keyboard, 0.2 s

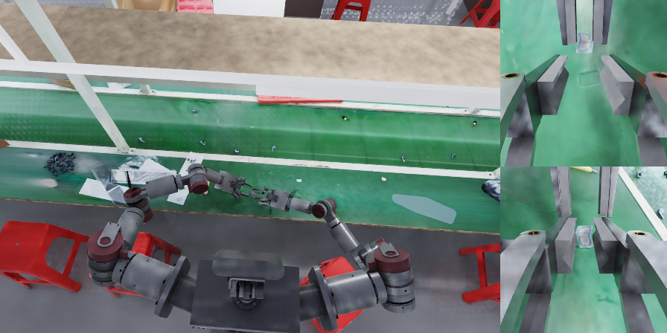R 34 1316 596, -75 50 45, 31 -33 89, 15. L -3 1315 609, 59 80 10, -31 35 -89, 30. Camera 1375, 1 87 49, 100 -1 0

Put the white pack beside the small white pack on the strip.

R> x6 L> d7 f7
